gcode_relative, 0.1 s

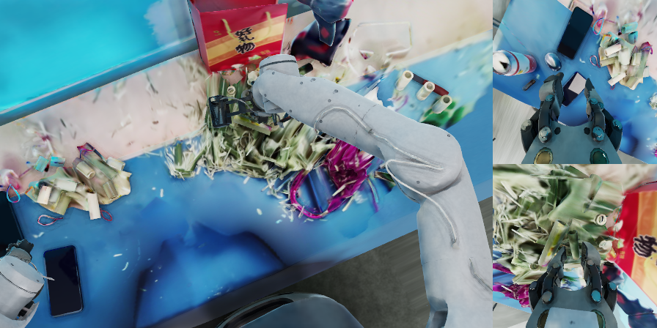R 589 -191 73, 24 12 -96, 95 -23 21, 29. L 463 407 165, 43 25 -87, 50 -86 0, 36. Camera 226 -12 1148, 22 -10 -97, -40 -91 0

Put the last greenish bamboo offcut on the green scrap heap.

T1 G91 G1 X0.0 Y0.0 Z0.0 A0.0 B0.0 C0.0 S31.3
T2 G91 G1 X0.0 Y0.0 Z0.0 A0.0 B0.0 C0.0 S37.2
